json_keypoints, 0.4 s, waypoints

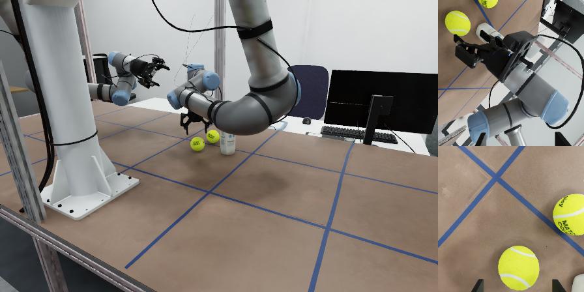R 504 -150 88, -1 0 -100, 66 -75 0, 87. L 452 -18 352, -1 -98 -21, 67 -17 73, 88. Camera -507 -817 520, 81 44 -38, 48 -88 1
{"right": {"points": [504.6, -149.2, 207.5, 468.8, -109.5, 87.5, 539.2, -190.0, 87.5]}, "left": {"points": [453.5, 99.0, 377.2, 487.6, -27.3, 390.9, 416.0, -9.3, 312.7]}}

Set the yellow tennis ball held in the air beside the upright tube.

{"right": {"points": [503.9, -151.5, 239.0, 469.6, -109.9, 119.1, 540.1, -191.1, 119.0]}, "left": {"points": [453.1, 99.7, 376.7, 487.1, -26.5, 390.6, 415.5, -8.8, 312.8]}}
